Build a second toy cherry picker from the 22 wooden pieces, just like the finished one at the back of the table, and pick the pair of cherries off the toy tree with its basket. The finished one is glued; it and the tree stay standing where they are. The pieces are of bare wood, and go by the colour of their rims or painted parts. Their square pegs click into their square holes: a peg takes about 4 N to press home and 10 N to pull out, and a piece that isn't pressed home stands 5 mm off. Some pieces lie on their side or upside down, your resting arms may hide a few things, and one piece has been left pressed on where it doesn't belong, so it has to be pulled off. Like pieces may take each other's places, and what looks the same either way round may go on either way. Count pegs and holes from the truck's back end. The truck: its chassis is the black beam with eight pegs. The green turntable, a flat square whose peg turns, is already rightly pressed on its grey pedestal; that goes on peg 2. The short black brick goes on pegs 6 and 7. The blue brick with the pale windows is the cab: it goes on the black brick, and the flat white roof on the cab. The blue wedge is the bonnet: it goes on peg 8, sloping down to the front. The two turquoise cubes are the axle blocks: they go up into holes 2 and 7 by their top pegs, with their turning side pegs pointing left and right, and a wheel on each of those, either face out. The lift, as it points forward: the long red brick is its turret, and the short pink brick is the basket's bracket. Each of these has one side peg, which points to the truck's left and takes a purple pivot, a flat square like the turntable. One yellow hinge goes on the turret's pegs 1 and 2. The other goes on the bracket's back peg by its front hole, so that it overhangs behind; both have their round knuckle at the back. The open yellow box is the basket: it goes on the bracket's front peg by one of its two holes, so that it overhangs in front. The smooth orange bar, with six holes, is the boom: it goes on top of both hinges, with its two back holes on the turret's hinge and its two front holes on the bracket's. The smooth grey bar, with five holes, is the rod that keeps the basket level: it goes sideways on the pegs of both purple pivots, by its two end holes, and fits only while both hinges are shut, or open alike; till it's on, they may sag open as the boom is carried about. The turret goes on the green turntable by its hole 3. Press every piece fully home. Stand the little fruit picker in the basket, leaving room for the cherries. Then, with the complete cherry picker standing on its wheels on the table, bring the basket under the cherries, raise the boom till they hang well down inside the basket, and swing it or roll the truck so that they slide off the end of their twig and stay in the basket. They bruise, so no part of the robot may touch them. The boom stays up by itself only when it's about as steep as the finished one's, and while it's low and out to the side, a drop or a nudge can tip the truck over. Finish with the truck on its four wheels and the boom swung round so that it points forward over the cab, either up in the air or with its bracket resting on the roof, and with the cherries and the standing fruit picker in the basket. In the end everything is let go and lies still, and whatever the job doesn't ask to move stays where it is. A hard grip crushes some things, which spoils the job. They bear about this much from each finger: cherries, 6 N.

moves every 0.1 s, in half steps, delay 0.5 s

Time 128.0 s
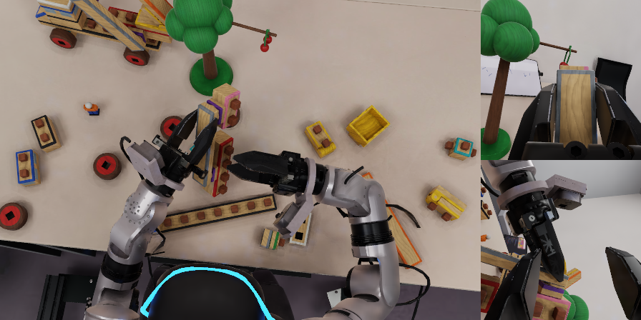C575 R495672296402484511516401493052e553691255 L486674318555473579574473439031e444709247

R505498489536488480500 L500504480522512536490
R507504493536488478500 L500504482522512536490
R510510497534490476500 L498504482522512538490
R512514497532490475500 L498504482522512538490
R512518499533490473500 L498502482524512538490
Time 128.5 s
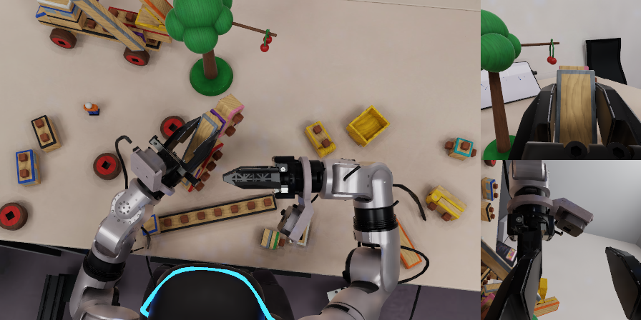C575 R493671291400499495503406465052e552687261 L487675313570479568570504429031e436706248

R510518497533488473500 L496500484524512538490
R510518499534490475500 L496502484524510538490
R510518499536490474500 L496502484524510538490
R510516499536490474500 L496502484524510536490
R512516501535490472500e521458492 L497502486524510538490
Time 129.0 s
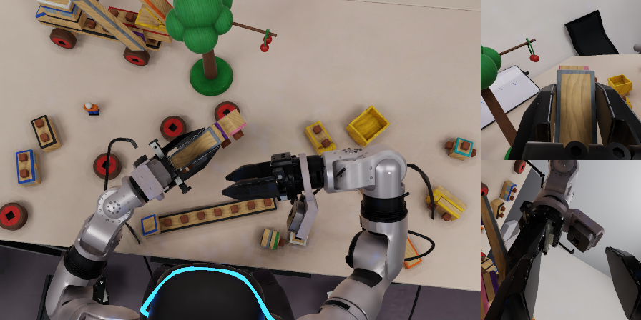C575 R494672289403520487491420440052e553680265 L489676308583491556555534424031e428700249

R512514501535490472500e527452487 L497504486522510538490
R508514499534490475500 L497504486522510538490
R504514496534488476500 L495506486522510538490
R508512499534488476500 L495504488524510538490
R512510501536490474500e517458484 L495504488524510538490
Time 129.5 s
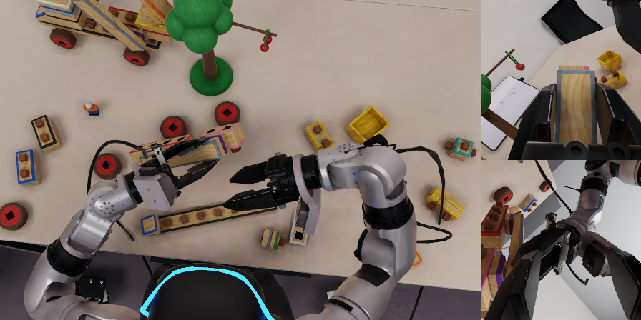C575 R495676287411543486484442420052e555673266 L489677303589507546533559427031e423694251

R512510503536490474500e516454482 L495504488524510538490
R512508501534492475500 L495506490522510538490
R510504497532490475500 L495504490522510536490
R519494504531496471500 L495506492522508536490
R525488512533500469500e504444483 L493506493522508538490
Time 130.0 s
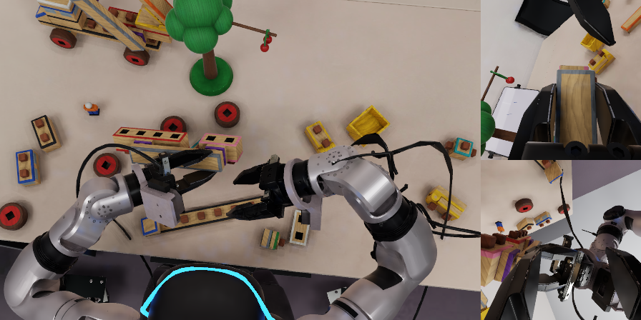C575 R496680286423563493484470406052e558665264 L490678298589526538505577436031e419686254

R529486511531502467500e504440479 L493506493522508538490
R531486509529502469500 L491506495522508538490
R526490503525500469500 L491506495522506536490
R531486507527504469500 L491506495522506536490
R531484511529504469500 L490506497522506536490
